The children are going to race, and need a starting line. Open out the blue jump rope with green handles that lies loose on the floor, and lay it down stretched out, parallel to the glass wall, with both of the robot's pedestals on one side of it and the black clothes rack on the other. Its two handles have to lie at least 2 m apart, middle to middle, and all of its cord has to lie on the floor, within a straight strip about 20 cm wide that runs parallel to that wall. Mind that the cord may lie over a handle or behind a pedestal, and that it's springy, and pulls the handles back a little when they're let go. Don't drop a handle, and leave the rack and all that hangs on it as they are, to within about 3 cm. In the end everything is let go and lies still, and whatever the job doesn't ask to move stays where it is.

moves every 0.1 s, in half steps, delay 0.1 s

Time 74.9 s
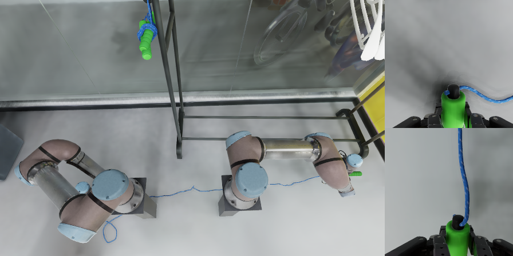C560 R762854355534594500497501600032 L319873304477595479566499425031

L465372518502504500490
L447350527502510500490
L434338534502516500490
L445374527502516500490
L436374534500520500490
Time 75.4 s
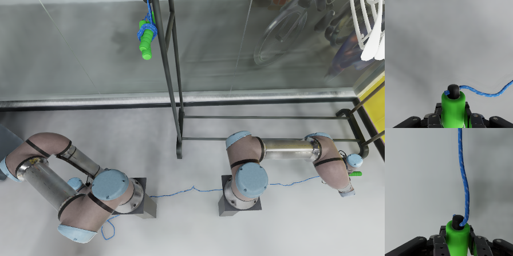C560 R762854355534594500497501600032 L312854308476595480563500422031

L427374538500524500490
L412366545500528500490
L401360550502532500490
L421390539502526500490
L416390543502528500490
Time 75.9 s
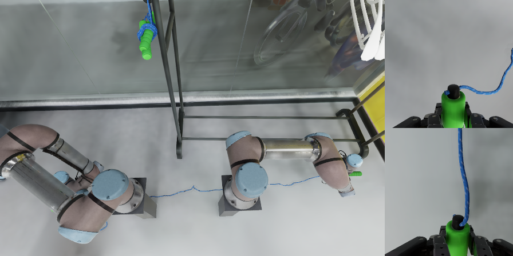C560 R762854355534594500497501600032 L302837314474595483553500415031

L410388544500530502490
L397380551500532502490
L386372558500534502490
L408400546500526502490
L405398549500526502490
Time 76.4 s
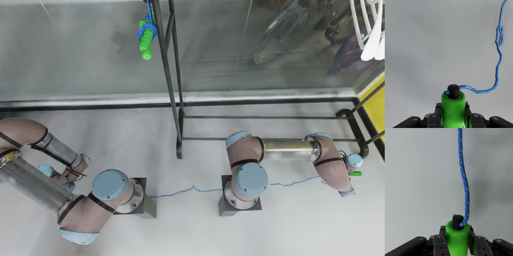C560 R762854355534594500497501600032 L286819321471595488538500407031

L399396551500526502490
L395396553500524502490
L394394554500524502490
L419420540500516502490
L443444528500512502490
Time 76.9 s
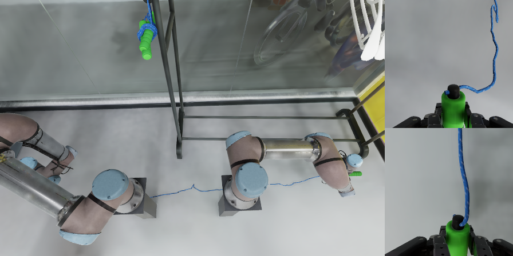C560 R762854355534594500497501600032 L273806328470595492527500404031

L467466516500506502490
L481480508
L491488504
L494492501
L496494501
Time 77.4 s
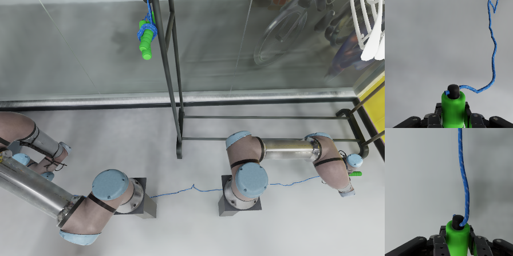C560 R762854355534594500497501600032 L268801331469595493523500403031

hold
hold
hold
hold
hold
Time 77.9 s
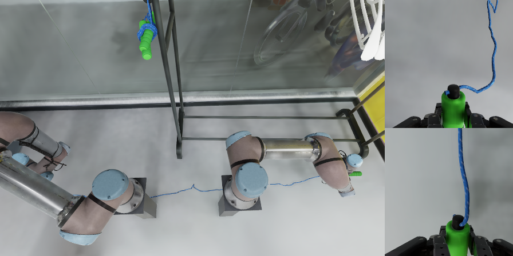C560 R762854355534594500497501600032 L268800331468595493523501403031

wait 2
L496506501
L481516507
L459532516500504500490
L434554524
L407576532498508499490
L384594538498510500490
L366612542498512500490
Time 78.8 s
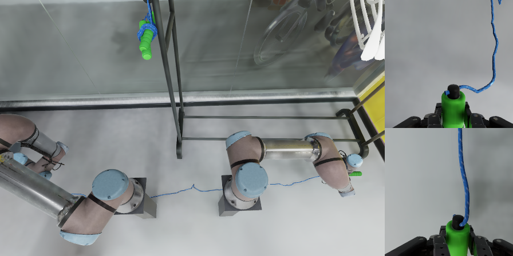C560 R762854355534594500497501600032 L260805334468595494522501402031

L355624540500514500490
L349634538500514500490
L350640533500516500490
L354642526498516500490
L365640520498516500490
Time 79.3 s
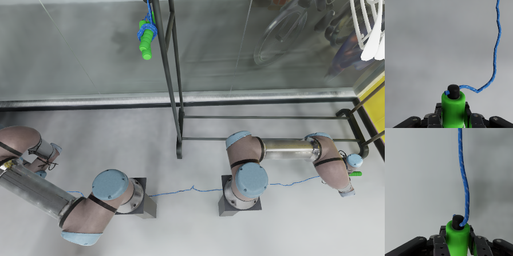C560 R762854355534594500497501600032 L236825340467594496514501401031

L377636511498516500490
L394626504499514502490
L409616497499514502490
L426602493499512502490
L442586489500510500490
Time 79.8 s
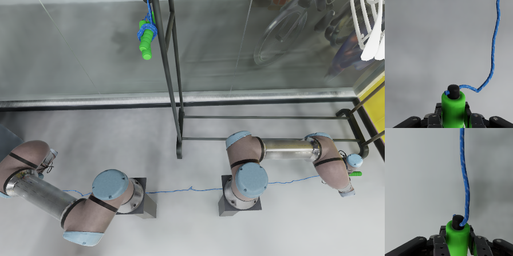C560 R762854355534594500497501600032 L219844342466594498507500400031

L458570489500508500490
L473550490500506500490
L484534493
L493522496
L497512497
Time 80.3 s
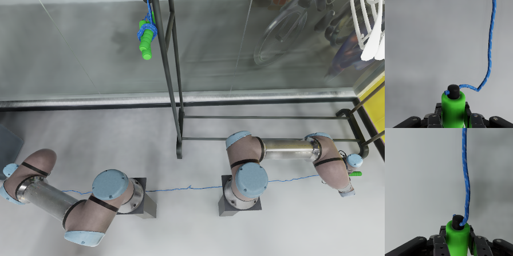C560 R762854355534594500497501600032 L213852341466594499503500400031

L500508498
L501506498
L501504498
L502504500
hold
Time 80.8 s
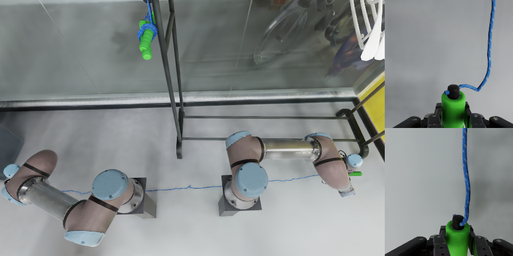C560 R762854355534594500497501600032 L213853340466594499503500400031

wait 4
R498510499 L502510501
R494522499 L506522501
R492534500 L508532500
R485544499 L511540502
R485548499 L513544501
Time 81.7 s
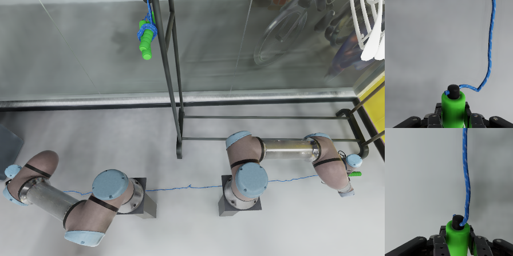C560 R762856355535594500497501600032 L214856340466594499503500400031

R485550499 L513546501
R486544501 L511540502
R486542501 L511538502
R486540501 L511536502
R486538501 L509534502
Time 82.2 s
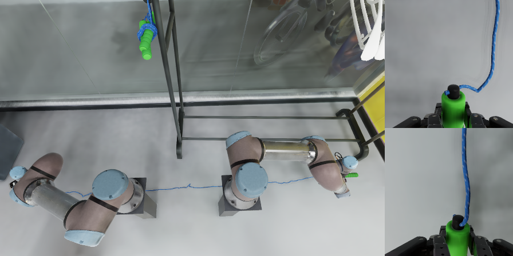C560 R760862355535594500498500600032 L216862340466594499503500400031

R488536501 L508532500
R488534501 L508530500
R488532501 L508528500
R490530502500498502490 L506526501
R490528502 L506524501
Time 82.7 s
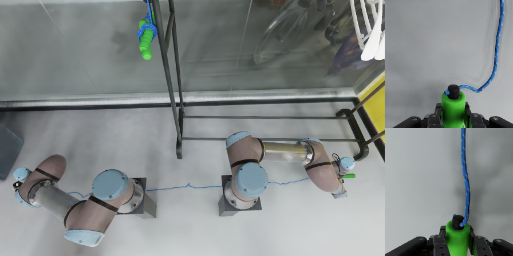C560 R759866355535594500497500600032 L217867340466594499503500400031

R490526502 L504520501
R490522502 L504518501
R492520500 L504516501
R492520500 L504516501
R492518500 L504514501
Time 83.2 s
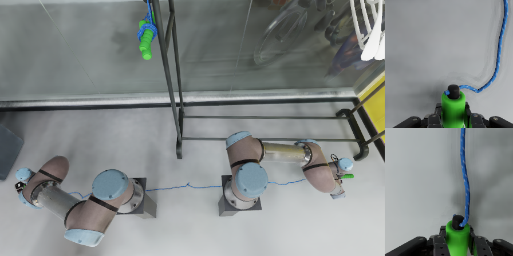C560 R758869355534594501497500600032 L218869340466594499503500400031

R492518500 L504512501
R492516502 L502512501
R494514501 L502508501
R494512501 L502508500
R494512501 L502508500
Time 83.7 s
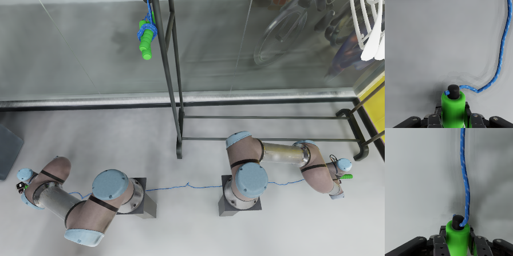C560 R758871355534594501497500600032 L218871341466594499503500400031

R494512501 L502508500
R494512501 L502508500
R494512501 L502508500
R494512501 L502508501
R494512501 L502508501
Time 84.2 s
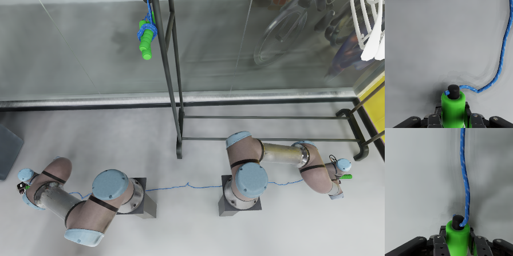C560 R757872355534594501497500600032 L218872340466594499503500400031

R494512501 L502508501
R492512502 L502508501
R492512502 L502508500
R494510501 L500506500
R494508501
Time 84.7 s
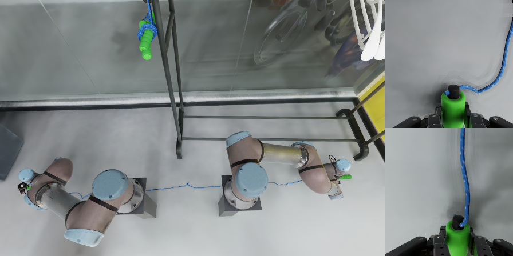C560 R757873355534594501497500600032 L219873341466594499503500400031

R494508501
R496506501
R496506501
R496504501
R496504501
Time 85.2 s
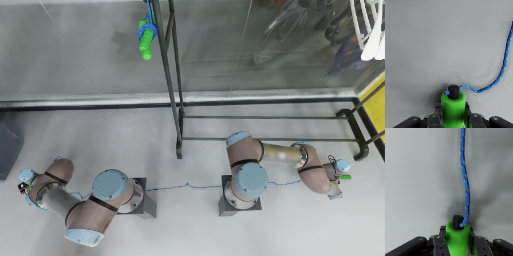C560 R757874355534594501497500600032 L219874341466594499503500400031

hold
hold
R498500500502500500530 L500498500500502500530
R500500500502500500530 L500498502500502500530
R500500500502500500530 L500500502500502500530
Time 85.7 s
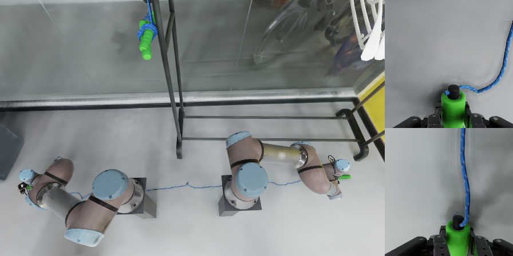C560 R756874355534594501497500600032 L219874340466594499503500400031

R504496499500500500530 L500498502500500500530
R505494497500502500524 L499496502500500500524
R505494497500502500508 L499496502500500500510
R503496497 L496496501
L498498500
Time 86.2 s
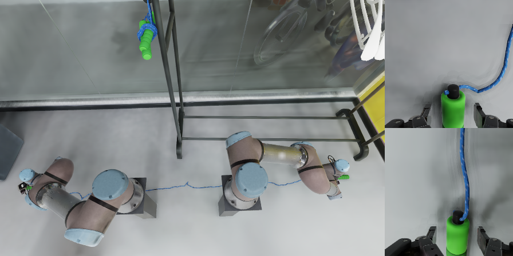C560 R756874355534594502497499600061 L219874341466594499502500400061

hold
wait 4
R500476502 L500476498
R500452502 L501452498
R502412501500498498513 L500412500500500500513
R502378501500498498513 L500378500500500500513
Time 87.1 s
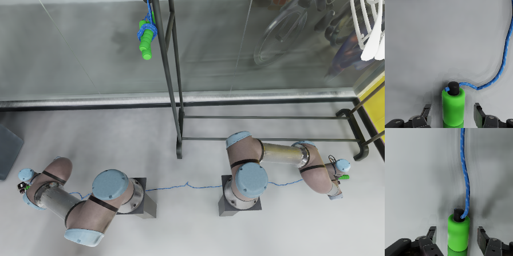C560 R756871355533594501497500600061 L219870341466594499502500400061

R500354502500498498522 L500356500500500500522
R500340502500500500522 L502342500500500500522
R498348500500500500515 L502350500500500502515
R498362500500500500513 L501364498500500502513
R498400500500500500506 L501402498500500502505
